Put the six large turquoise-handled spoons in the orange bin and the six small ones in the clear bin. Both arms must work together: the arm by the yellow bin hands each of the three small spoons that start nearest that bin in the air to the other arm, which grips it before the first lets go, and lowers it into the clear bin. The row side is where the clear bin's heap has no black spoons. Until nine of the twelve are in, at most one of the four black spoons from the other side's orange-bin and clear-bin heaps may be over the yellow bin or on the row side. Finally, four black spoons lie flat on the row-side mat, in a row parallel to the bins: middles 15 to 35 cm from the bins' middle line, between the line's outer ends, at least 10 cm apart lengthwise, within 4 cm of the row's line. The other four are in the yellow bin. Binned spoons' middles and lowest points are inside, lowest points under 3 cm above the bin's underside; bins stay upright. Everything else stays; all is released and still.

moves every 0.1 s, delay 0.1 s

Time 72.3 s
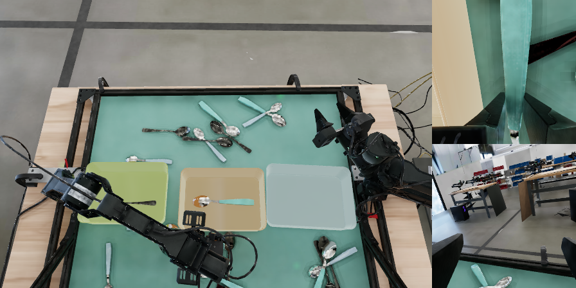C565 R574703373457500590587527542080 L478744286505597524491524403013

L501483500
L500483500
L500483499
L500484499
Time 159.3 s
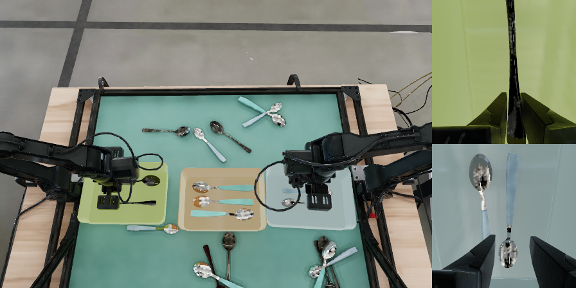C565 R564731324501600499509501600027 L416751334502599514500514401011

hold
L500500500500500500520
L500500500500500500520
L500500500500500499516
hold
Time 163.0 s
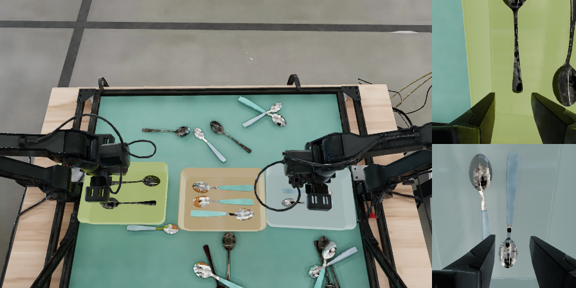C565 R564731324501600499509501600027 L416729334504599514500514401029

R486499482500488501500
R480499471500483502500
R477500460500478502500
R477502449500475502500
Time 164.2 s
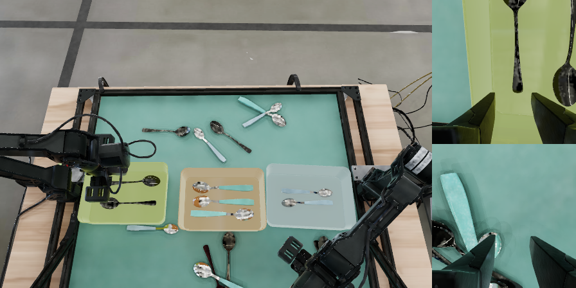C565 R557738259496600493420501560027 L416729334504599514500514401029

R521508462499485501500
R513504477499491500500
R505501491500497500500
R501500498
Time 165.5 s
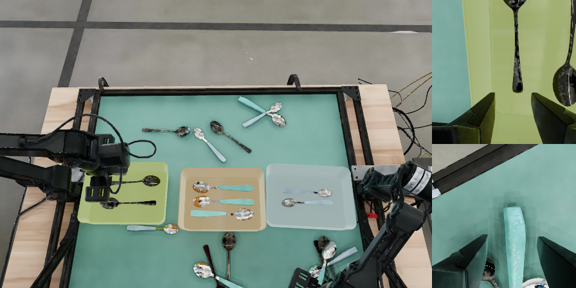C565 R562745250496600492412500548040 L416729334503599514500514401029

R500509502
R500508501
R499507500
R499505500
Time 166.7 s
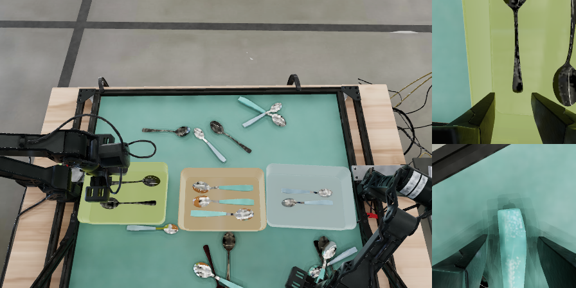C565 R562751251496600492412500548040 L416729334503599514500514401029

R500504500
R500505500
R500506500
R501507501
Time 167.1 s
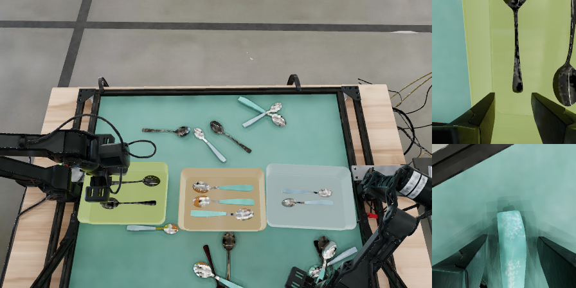C565 R561751250496599491412501548040 L416729334503599514500514401029

R501508502
R501509502
R501507502
R502507502
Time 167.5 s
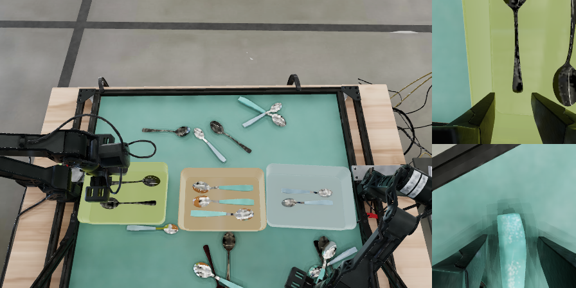C565 R561751250495599489412501548040 L416729334503599514500514401029

R500500500
R500500500500500500500
R500498500
R501498501
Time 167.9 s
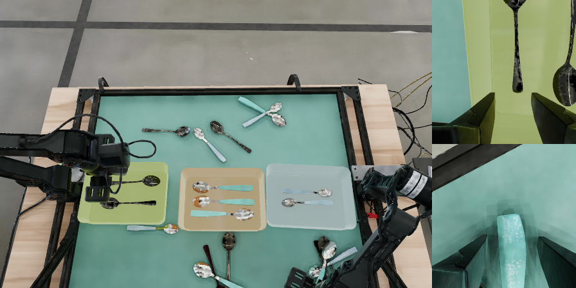C565 R561751250495599490412501548040 L416729334503599514500514401029

hold
hold
hold
R499494500
R500488500
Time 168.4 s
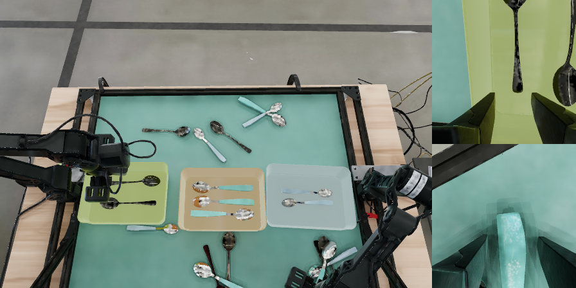C565 R561751250495599490412501548040 L416729334503599514500514401029

R500490500
R500490500
R500488500
R500490499
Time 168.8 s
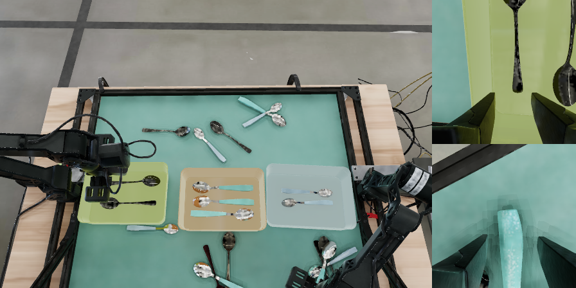C565 R561746250496599490412501548040 L416729334503599514500514401029

R500490500
R500488501
R500490500
R500490500
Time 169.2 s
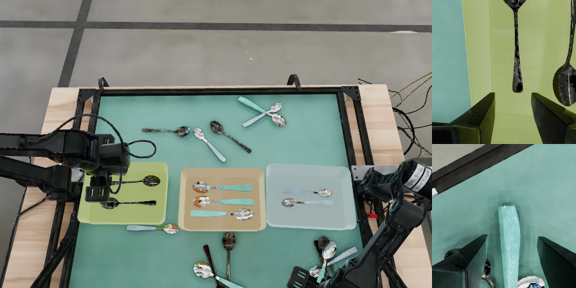C565 R561742250496599490412501548040 L416729334503599514500514401029

R500487500
R500490500
R500496500
hold
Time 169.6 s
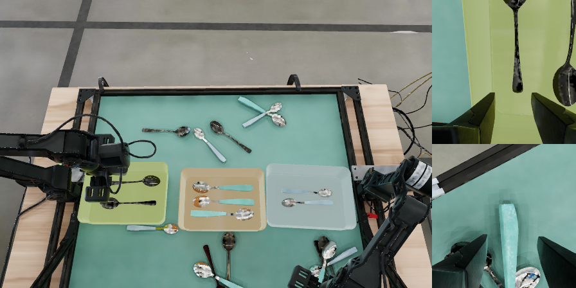C565 R561739250495599490412501548040 L416729334503599514500514401029

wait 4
R500506499
R500511499501499500500
R500509499
R499507499
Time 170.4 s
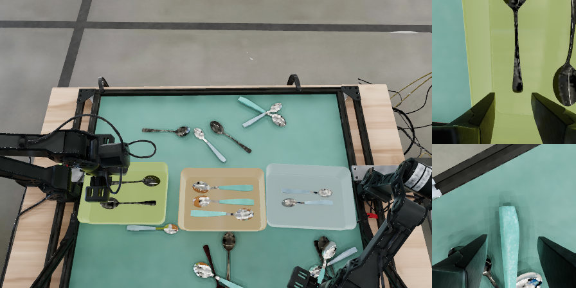C565 R561742250495599491412500548040 L416729334503599514500514401029

R500508499
R500508499500499499500
R500508500
R499507500500499500500
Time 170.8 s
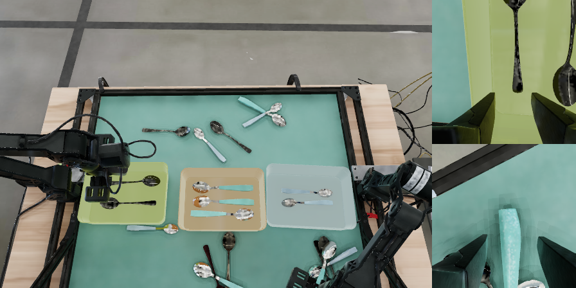C565 R561745250496600491412500547040 L416729334503599514500514401029

R499507500
R500504500
R501504500501499500500
R500505500
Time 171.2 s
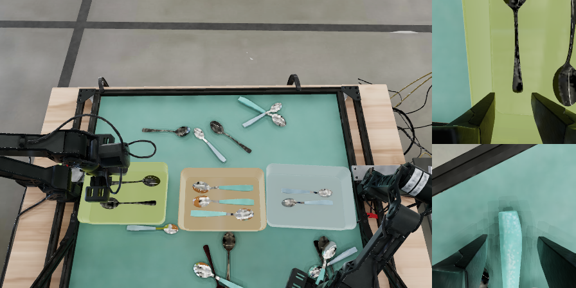C565 R561747250496600491411500546040 L416729334503599514500514401029

R499505499
R499505500
R500503500
R500503500
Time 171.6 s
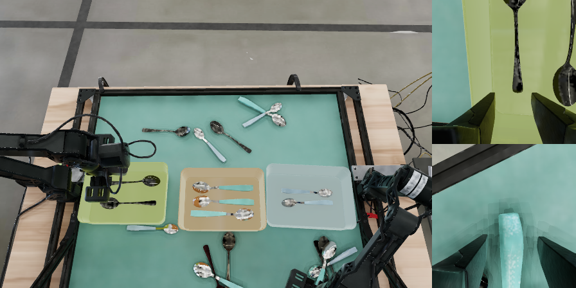C565 R561749249496600492411500546040 L416729334503599514500514401029

R500503500
R500504500
R500505500
R500504500
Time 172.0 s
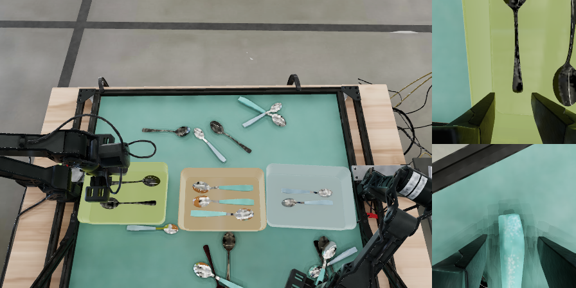C565 R561750249496600492411500546040 L416729334503599514500514401029

R500504500
R500504500
R500504500
R500504500
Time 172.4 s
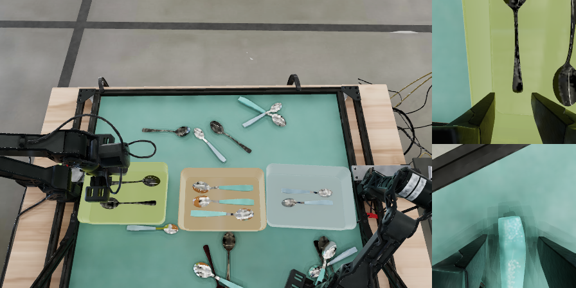C565 R561751249496600492411500546040 L416729334503599514500514401029

R500503500
R501502501
R501502501
R501503501
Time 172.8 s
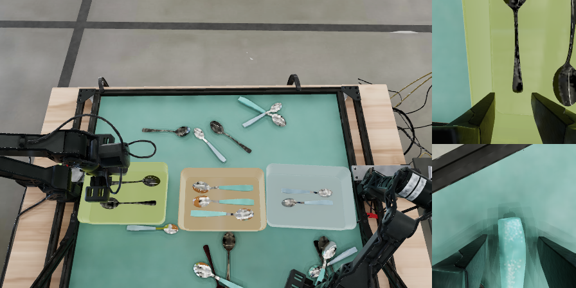C565 R561751249496600491411500546040 L416729334503599514500514401029

R500502501
R500502501
R501502501
hold
R500502500
R500502501
R501502501
R501502501
R501503501
R500502501
R500502501501499499460
R501502501500499499460
R500502501500500499473
R500500501500500500481
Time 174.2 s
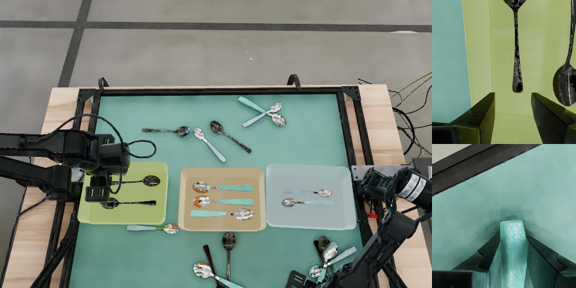C565 R561751249497600491411501545019 L416729334503599514500514401029

R500501502501500500481
R500501502501500500481
R500495501
R500489501
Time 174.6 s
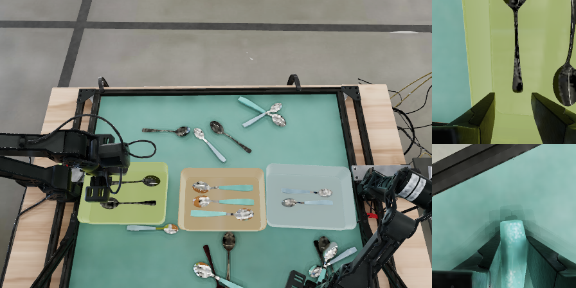C565 R561751249496600491411501545019 L416729334503599514500514401029

R500491501
R500489500
R500487499
R500490499
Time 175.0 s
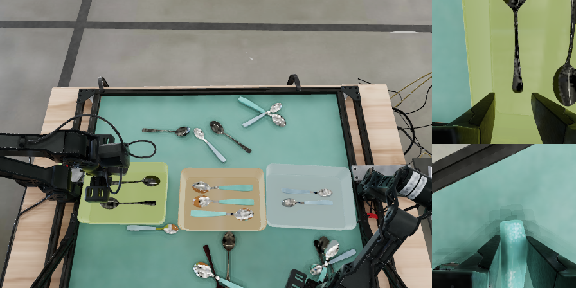C565 R561747250497600492411501545019 L416729334503599514500514401029

R500490500
R500487500
R500484500
R500483500
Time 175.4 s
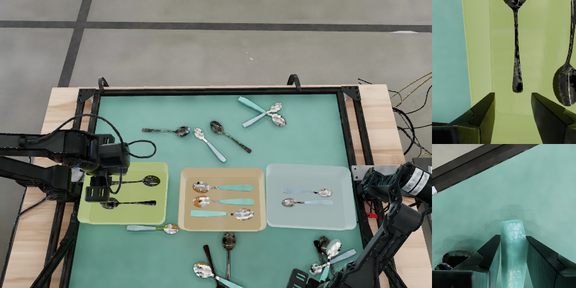C565 R561743250497600492411501545019 L416729334503599514500514401029

R500489499
R500496499
hold
hold
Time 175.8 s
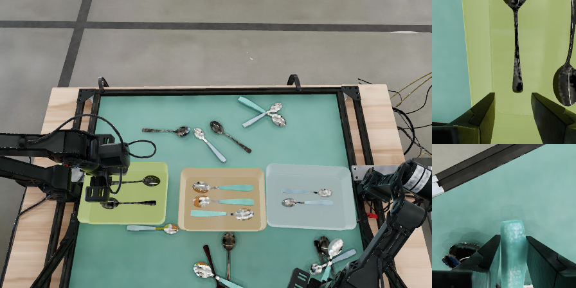C565 R561740250497600492411501545019 L416729334503599514500514401029

hold
R495498500499502500490
R483495501499506499490
R466492504498513498490
R450490508497519497490
R437488515496524497490
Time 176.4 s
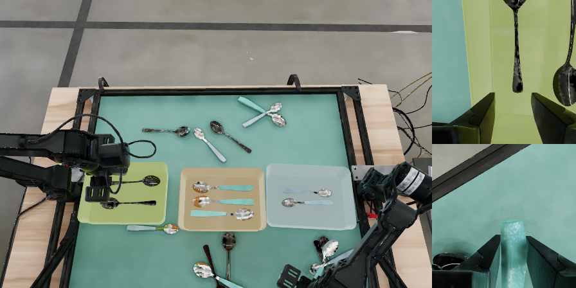C565 R549738251497600490419503559019 L416729334503599514500514401029

R429487525496527496490
R423486537495530496490
R422486548494531497490
R426488558494532497490
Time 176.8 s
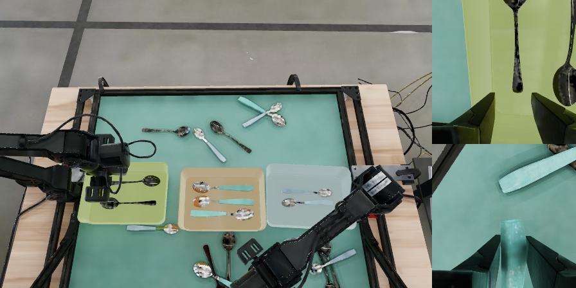C565 R519733265497599485450511586019 L416729334503599514500514401029

R433489565494531497490
R443490568494529498490
R455492566495525498490
R466494559495521499490
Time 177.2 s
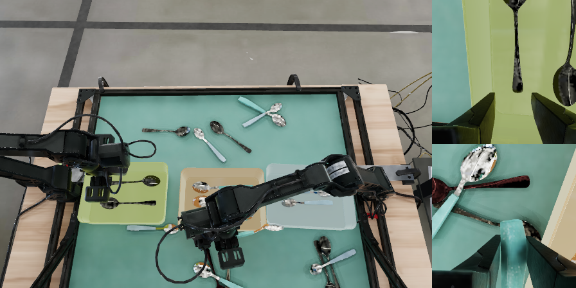C565 R496730292493598480489519598019 L416729334503599514500514401029

R477496545496516499490
R487497528498510500490
R496498510499503500490
hold
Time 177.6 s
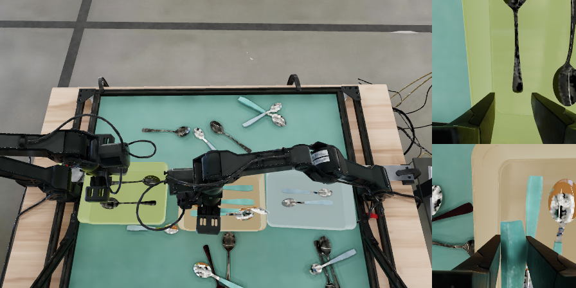C565 R490729305490597478505522597019 L416729334503599514500514401029

hold
hold
hold
R492517498
R479549497
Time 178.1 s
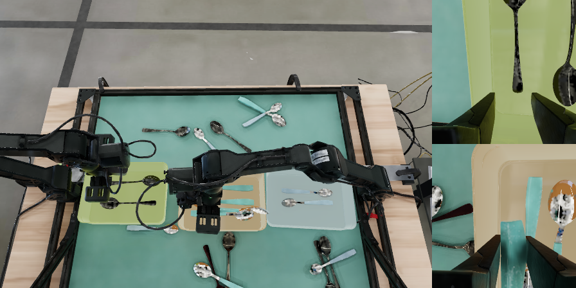C565 R489731304490597478504523597019 L416729334503599514500514401029

R478560496
R489535498
R498508500
hold
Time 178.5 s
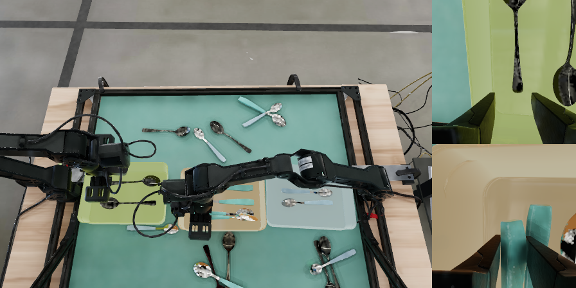C565 R484746303491597478504523597019 L416729334503599514500514401029

hold
hold
R500500500500500500515
R500500500500500500515
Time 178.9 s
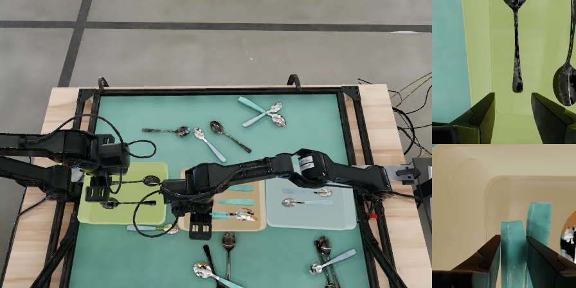C565 R484746303490597478504523597020 L416729334503599514500514401029

R500500500500500500512
hold
hold
hold
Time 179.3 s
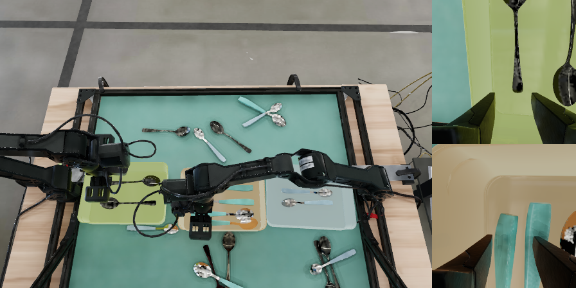C565 R484746303490597478504523597032 L416729334503599514500514401029

hold
R500494500
R501488500
R500490500
R502490500500501500500
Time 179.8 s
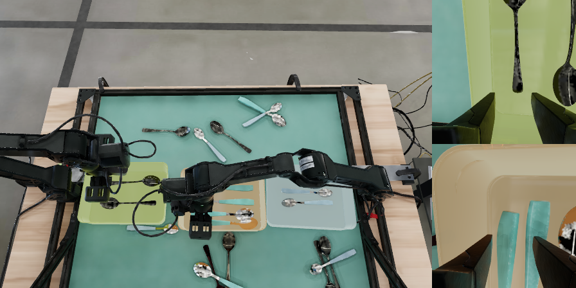C565 R484743303490597478504523597032 L416729334503599514500514401029

R505489500500502499500
R505491500
R504490501500502500500
R506489502
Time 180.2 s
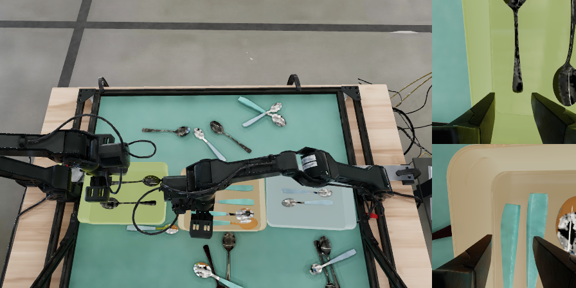C565 R485739303491597478506523597032 L416729334503599514500514401029

R505490501
R505490501500502499500
R506489501
R505490501
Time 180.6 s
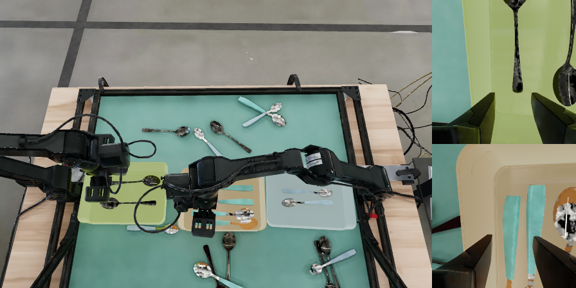C565 R488735304491597478509523597032 L416729334503599514500514401029

R502495501
hold
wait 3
R500499517501508499500
R504498560504525494500
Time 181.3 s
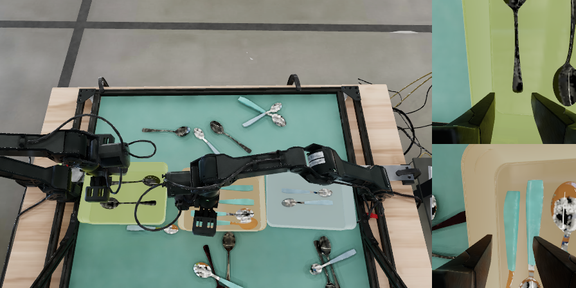C565 R488733305491597478511523597032 L416729334503599514500514401029

R514495608508543489500
R528491631511553487500
R538490618510550488500
R531493577507534493500
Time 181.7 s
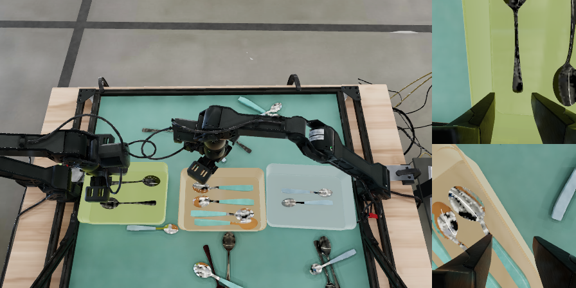C565 R498730351499600497571503570032 L416729334503599514500514401029

R515496531503514497500
R503499505
hold
hold
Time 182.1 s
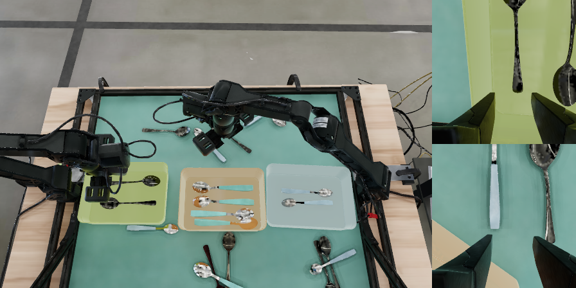C565 R502729358501600500578499562032 L416729334503599514500514401029

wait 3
R497505502
R493509503501501501500
R491512503
R492513503
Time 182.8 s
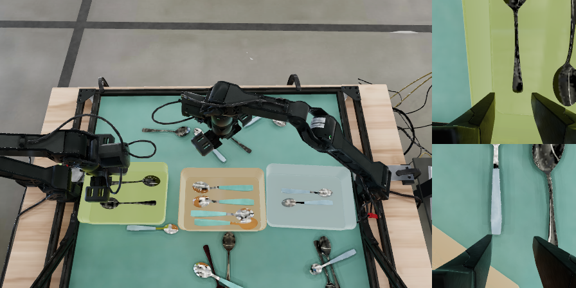C565 R500732359500600500579500562032 L416729334503599514500514401029

R492512504501500501500
R494510503
R493510503501500501500
R493511503501500501500
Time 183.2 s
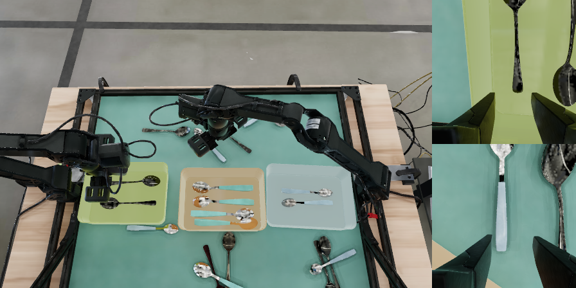C565 R497737360499600501579500562032 L416729334503599514500514401029

R494508503
R494509503502500501500
R494509503
R496507502
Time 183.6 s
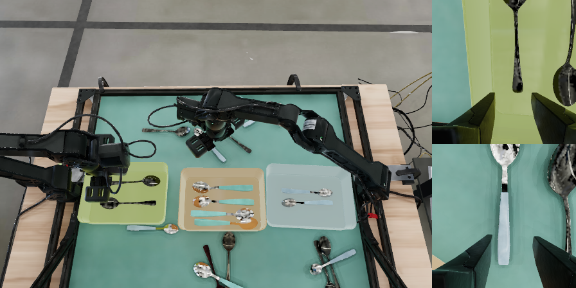C565 R494740362497600503579500562032 L416729334503599514500514401029

R496507501
R495508502501500501500
R496507502
R497506501501500501500
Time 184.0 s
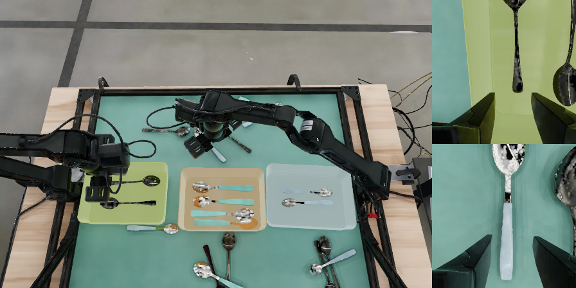C565 R493743363497600504579500562032 L416729334503599514500514401029

R497506501501500501500
R497505501
R498505501501501501500
R498506501
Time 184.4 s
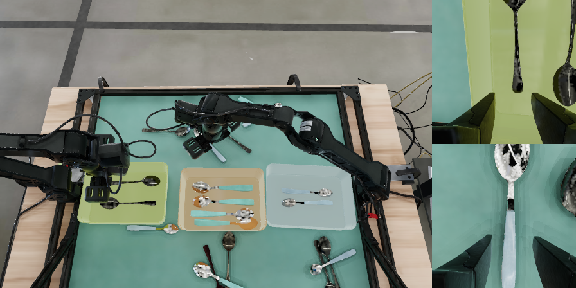C565 R492746363496600505579500562032 L416729334503599514500514401029

R498505500502500500500
R498504500
R499505500501500501500
R500503500
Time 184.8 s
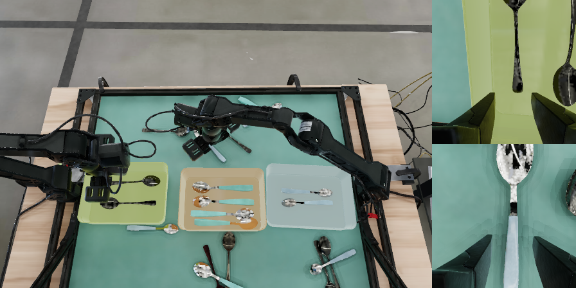C565 R491748363495600507579500562032 L416729334503599514500514401029

R500503500
R500503500
R500504500
R500505499
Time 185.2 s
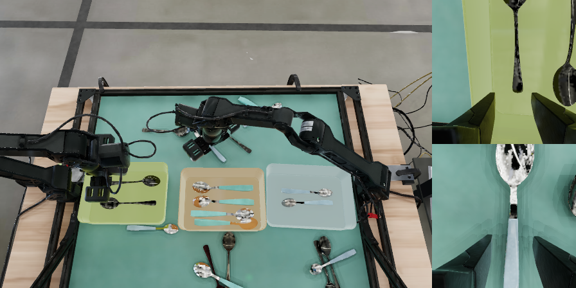C565 R491749363494600507579500561032 L416729334503599514500514401029

R500505499
R500504500
R500504500
R500504500
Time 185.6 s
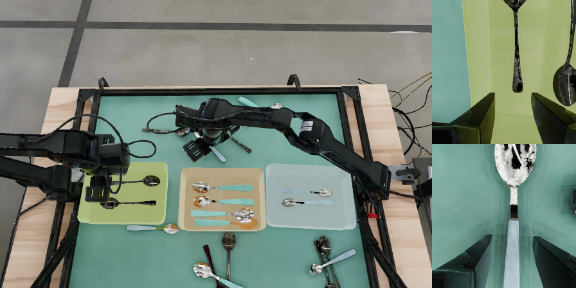C565 R491751363494600507579500561032 L416729334503599514500514401029

R500504500
R501504500
R501502500
hold
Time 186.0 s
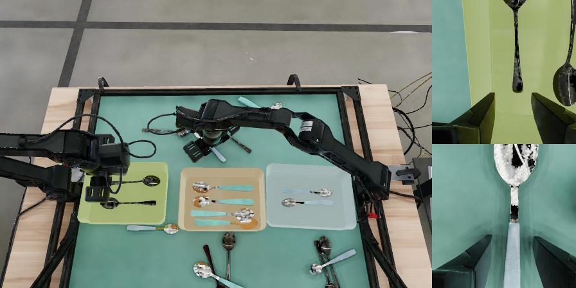C565 R491752363494600507579500561032 L416729334503599514500514401029

hold
hold
R500500499501500500467
R500501499500500500467
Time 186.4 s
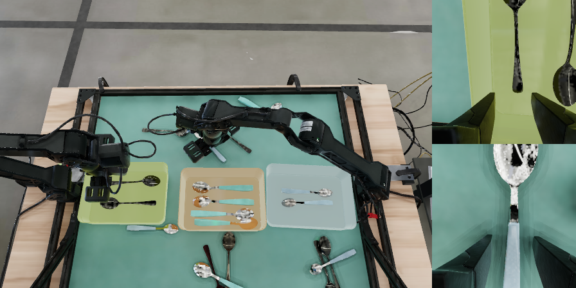C565 R492752363494600507579500561020 L416729334503599514500514401029

R500500500500500500480
R500500501500500500491
R500500501501500500491
R500500500500500500491
R500494500
R500488499
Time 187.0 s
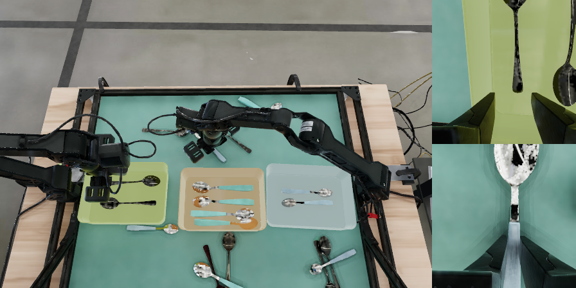C565 R491751363494600507579500561010 L416729334503599514500514401029

R501485499
R502486500
R502486500
R503486499
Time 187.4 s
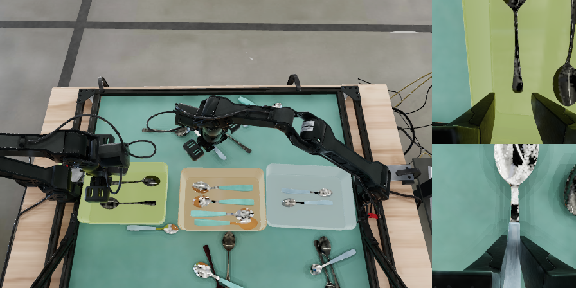C565 R492746363495600507579500561010 L416729334503599514500514401029

R503485499
R503485499
R501492499
R500497500
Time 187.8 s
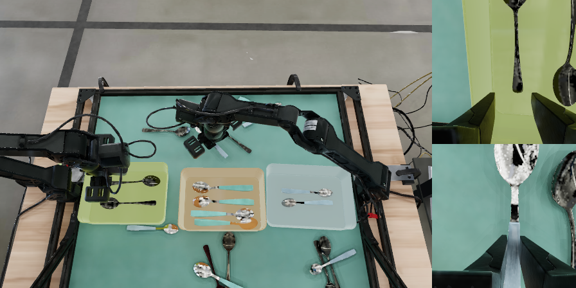C565 R493740363495600507579500561010 L416729334503599514500514401029

hold
hold
hold
R501498497
R503493490500498500491
